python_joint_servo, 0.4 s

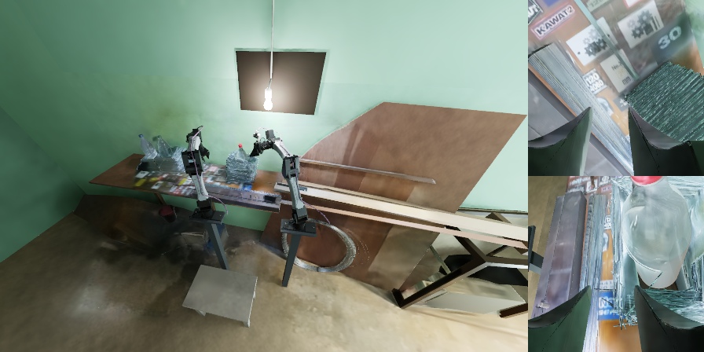R joints 30 129 134 -42 -57 -17, 410 76 278, -3 94 -33, 96 -6 -26, 41. L joints 22 96 98 -64 -1 -36, 358 437 233, 43 21 -88, 80 -55 26, 34. Camera -632 -168 934, 77 11 -63, 14 -99 0
right.servo_j([0.516, 2.257, 2.339, -0.734, -0.990, -0.295])
right.gripper.move(0.041)
left.servo_j([0.385, 1.669, 1.714, -1.117, -0.025, -0.636])
left.gripper.move(0.034)

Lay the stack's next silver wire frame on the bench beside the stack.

right.gripper.move(0.042)
left.servo_j([0.225, 1.577, 1.658, -1.006, -0.087, -0.398])
left.gripper.move(0.037)
